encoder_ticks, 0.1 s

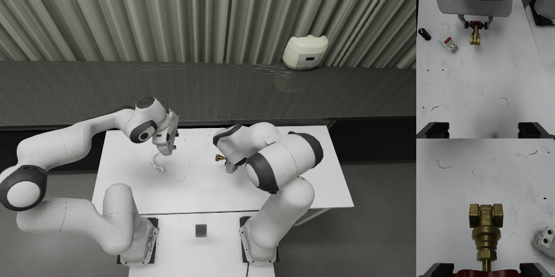R joints 53 3 -28 -158 73 160 -79, 350 -151 119, 6 37 -93, 98 -18 0, 53. L joints 100 47 -123 -152 28 127 94, 351 109 306, -4 -29 -96, -99 11 0, 56. Camera -191 -23 1260, 50 -2 -86, -1 -100 2
2648,2082,1728,247,2877,3865,1145,53,3181,2581,654,319,2371,3492,3122,56

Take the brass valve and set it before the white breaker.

2620,2188,1735,292,3063,3818,960,40,3182,2578,654,318,2373,3493,3123,56
